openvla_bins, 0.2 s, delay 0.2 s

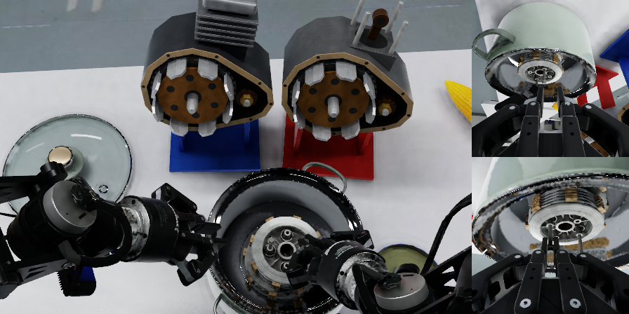R 107 130 805, -28 -11 95, -89 40 -21, 10. L -29 108 742, 57 17 80, -36 -83 43, 21. Camera 902, 0 -46 -89

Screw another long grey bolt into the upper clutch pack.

129 129 129 127 128 128 59 141 131 135 128 115 103 64
